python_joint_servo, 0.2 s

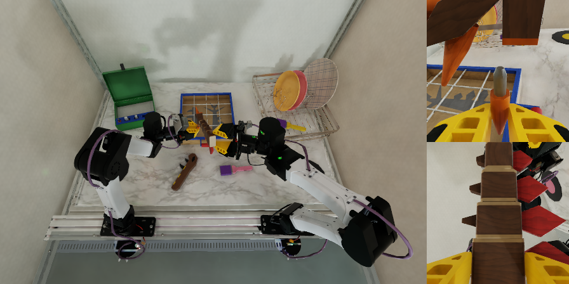R joints 35 64 41 11 -39 105, 239 -26 275, 30 94 -17, -43 -3 -90, 41. L joints -15 109 44 52 56 18, 368 52 139, 29 -95 -12, -95 -27 -12, 12. Camera -116 -2 854, 51 -2 -86, -1 -100 2
right.servo_j([0.615, 1.121, 0.708, 0.193, -0.678, 1.839])
right.gripper.move(0.041)
left.servo_j([-0.270, 1.902, 0.761, 0.913, 0.976, 0.311])
left.gripper.move(0.012)

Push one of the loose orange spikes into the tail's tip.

right.servo_j([0.617, 1.118, 0.713, 0.202, -0.664, 1.841])
right.gripper.move(0.000)
left.servo_j([-0.271, 1.882, 0.770, 0.933, 0.976, 0.327])
left.gripper.move(0.000)
